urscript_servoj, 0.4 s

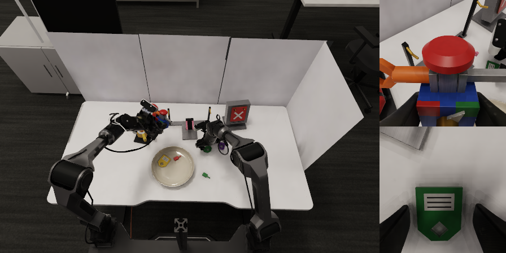R joints 26 126 -86 1 43 -5, 410 -108 21, 15 10 -98, 49 -87 -1, 61. L joints -20 92 -66 -42 30 51, 404 113 212, 52 -51 -69, -63 -77 10, 48. Camera -153 -35 1028, 55 2 -83, 5 -100 1
servoj([0.4557, 2.1909, -1.4987, 0.0206, 0.7491, -0.0922]) # right
rq_move(99) # right
servoj([-0.3450, 1.6040, -1.1560, -0.7306, 0.5163, 0.8953]) # left
rq_move(133) # left

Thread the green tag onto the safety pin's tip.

servoj([0.4543, 2.2083, -1.4791, 0.0214, 0.7208, -0.0885]) # right
rq_move(97) # right
rq_move(160) # left
